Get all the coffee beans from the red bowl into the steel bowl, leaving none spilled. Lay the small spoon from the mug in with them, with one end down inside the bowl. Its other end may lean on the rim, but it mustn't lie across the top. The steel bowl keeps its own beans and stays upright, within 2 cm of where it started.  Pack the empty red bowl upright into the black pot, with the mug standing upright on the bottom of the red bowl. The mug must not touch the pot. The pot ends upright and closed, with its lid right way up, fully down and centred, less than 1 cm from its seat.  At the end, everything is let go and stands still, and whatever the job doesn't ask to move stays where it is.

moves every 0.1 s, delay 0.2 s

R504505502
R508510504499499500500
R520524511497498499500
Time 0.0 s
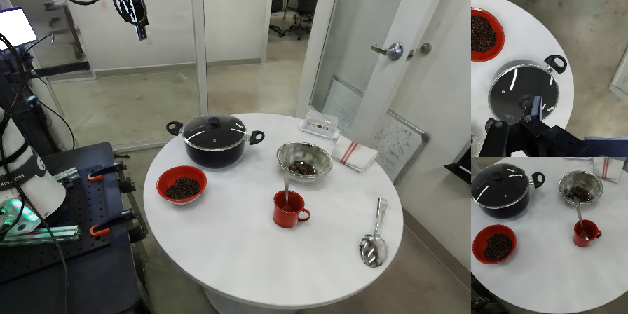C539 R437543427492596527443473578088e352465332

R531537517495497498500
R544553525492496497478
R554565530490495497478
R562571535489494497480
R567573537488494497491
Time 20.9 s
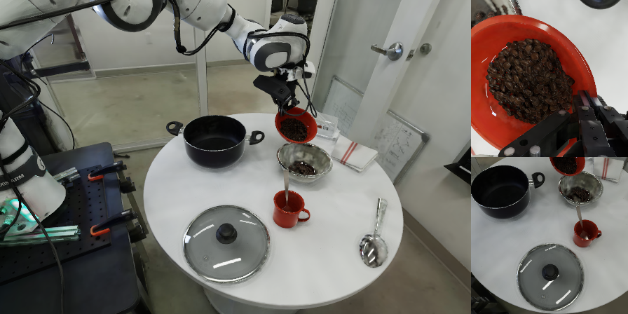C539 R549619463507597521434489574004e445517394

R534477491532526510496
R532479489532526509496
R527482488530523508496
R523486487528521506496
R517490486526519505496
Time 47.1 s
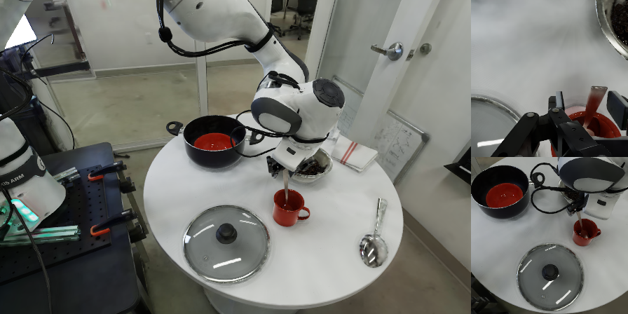C539 R539632391493594533599503512049e448500370

R512507505502502497500
R512506505502502497500
R512506505502502497500
R510506504
R508506502
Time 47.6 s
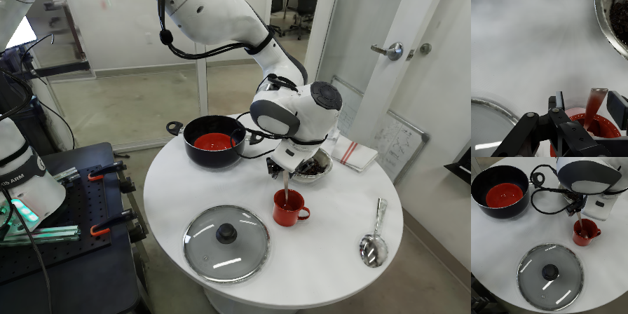C539 R540633391495594533599502511049e448501370

R505504501
R503502500
hold
hold
R500498499
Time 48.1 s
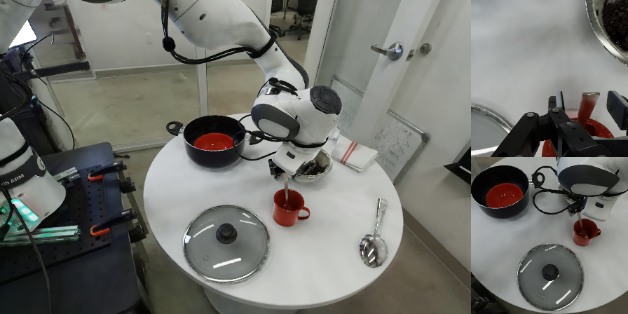C539 R542635392497594534600500510049e449503371

R499498499
R499499499
R498499499
R498499499
R498499499
R498499500
R498499500
R498499500
R498499500
R498499500
R498499500
R498499500
R498499500
R498499500
R498499500500500501460
R498499500500500501460
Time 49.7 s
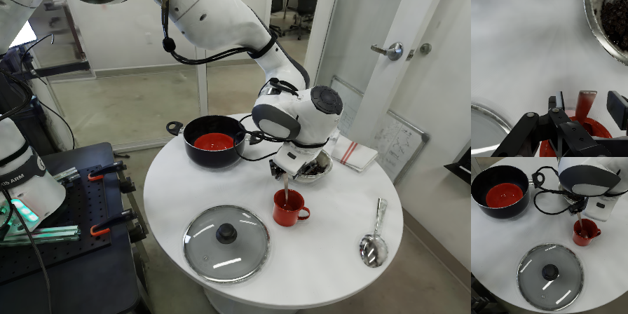C539 R543635392497594534599500510049e449503371

R498499500500500501460
R499499500500500501463
R499499500500500500473
R500499500500500500483
R500499500500500500484
